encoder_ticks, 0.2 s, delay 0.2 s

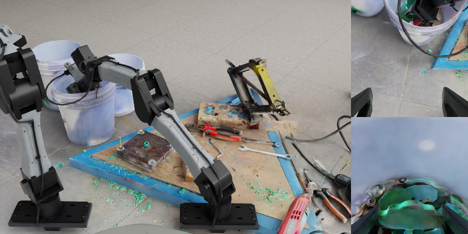R joints 45 152 145 -40 1 -3, 472 243 97, 48 48 -73, 73 -68 4, 60. L joints 44 87 102 -92 32 65, 261 358 292, 50 -25 -83, -42 -91 1, 73. Camera -747 -125 835, 83 1 -56, 2 -100 0
2561,3777,3698,1590,2054,2011,60,2552,3041,3205,1002,2408,2792,73

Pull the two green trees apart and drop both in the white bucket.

2562,3789,3722,1571,2054,2011,74,2552,3042,3205,1004,2408,2792,74
